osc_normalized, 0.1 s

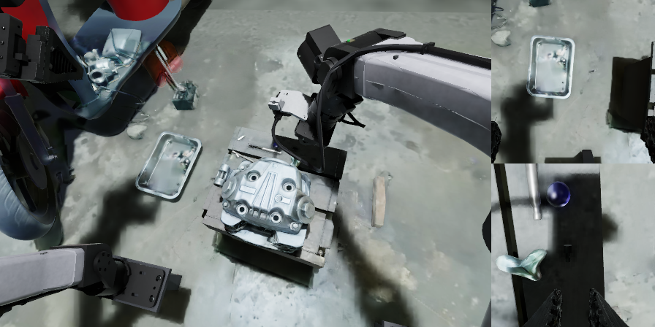R 364 -32 366, 8 23 -97, 98 -22 3, 19. L 271 359 620, 47 0 -88, 0 -100 0, 94. Camera 56 -19 849, 41 20 -89, 21 -97 -12

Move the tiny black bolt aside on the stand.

[0.000, 0.000, 0.000, 0.000, 0.002, 0.006, 0.62, 0.000, 0.000, 0.000, 0.000, 0.000, 0.000, -1.00]
